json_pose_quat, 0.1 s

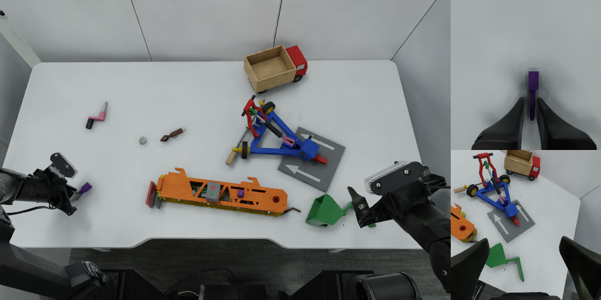R 196 -278 260, 71 11 -69, 41 -86 29, 90. L 234 419 20, 19 -18 -96, -69 -73 0, 15. Camera 2 -3 847, 40 2 -92, 1 -100 -2
{"right": {"position": [0.196, -0.278, 0.260], "rotation": [0.051, 0.884, 0.255, 0.388], "gripper": 0.090}, "left": {"position": [0.234, 0.419, 0.020], "rotation": [0.049, 0.921, -0.366, 0.125], "gripper": 0.015}}

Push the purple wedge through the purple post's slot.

{"left": {"position": [0.231, 0.417, 0.017], "rotation": [0.047, 0.921, -0.367, 0.119], "gripper": 0.000}}
